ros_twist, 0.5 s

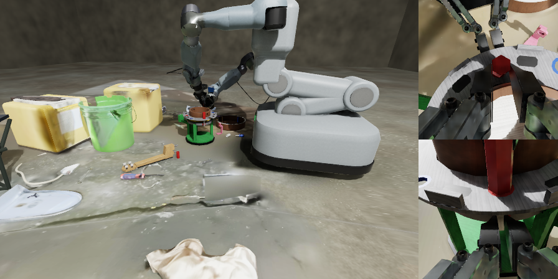R 394 -156 151, 6 90 -43, 100 -6 1, 8. L 394 -144 225, -14 -47 -87, -94 34 -3, 16. Camera 43 1275 603, 20 -89 -40, -98 -22 0

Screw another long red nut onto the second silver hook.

right_twist: {linear: {x: -0.002, y: 0.001, z: 0.000}, angular: {x: 0.00, y: 0.00, z: 0.00}}
right_gripper: {position: 0.000}
left_twist: {linear: {x: 0.004, y: -0.001, z: -0.001}, angular: {x: 0.02, y: -0.01, z: -0.90}}
left_gripper: {position: 0.011}
